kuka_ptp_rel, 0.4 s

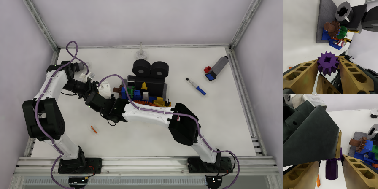R joints 69 125 106 -27 33 44, 284 200 156, 71 36 -61, 30 -93 -20, 45. L joints 6 97 76 -73 48 1, 300 212 158, 1 -74 -68, 13 -67 73, 46. Camera -159 -4 966, 49 2 -87, 0 -100 -2

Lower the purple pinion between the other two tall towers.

R: PTP_REL {A1 0.01, A2 0.19, A3 0.42, A4 0.01, A5 0.06, A6 0.07}
R: GRIP(0.0)
L: GRIP(0.0)
